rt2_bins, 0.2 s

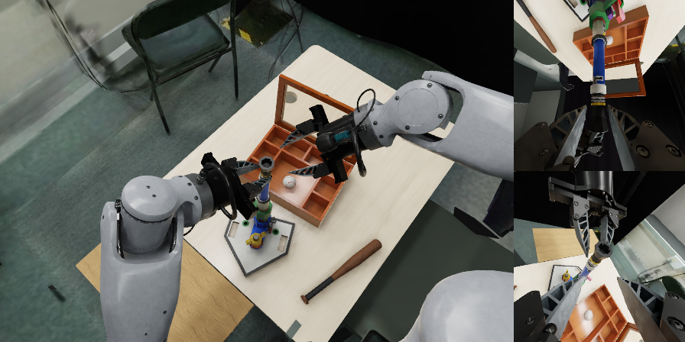R 361 -239 314, 39 66 -64, 90 -14 42, 48. L 365 -184 307, 13 -86 -50, 99 15 0, 31. Camera 91 -19 902, 41 -23 -88, -48 -88 0

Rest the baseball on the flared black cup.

0 131 125 119 118 128 137 30 127 137 133 128 128 128 150
